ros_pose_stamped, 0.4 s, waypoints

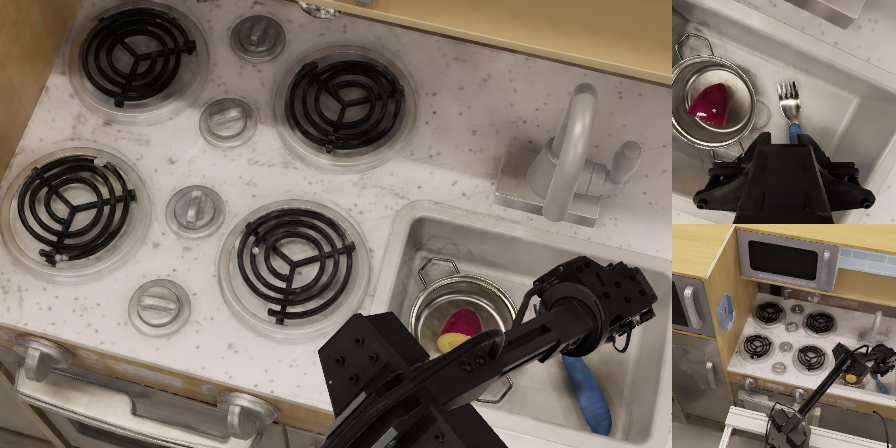R 351 -249 -3, 16 6 -99, 37 -93 0, 23. Camera 4 -132 900, 41 10 -91, 24 -97 0
pose: {position: {x: 0.3510, y: -0.2490, z: -0.0029}, orientation: {x: -0.978, y: -0.190, z: -0.083, w: 0.014}}
gripper: {position: 0.0226}

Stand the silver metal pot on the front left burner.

pose: {position: {x: 0.3482, y: -0.2115, z: -0.0094}, orientation: {x: -0.994, y: -0.017, z: -0.108, w: 0.001}}
gripper: {position: 0.0218}
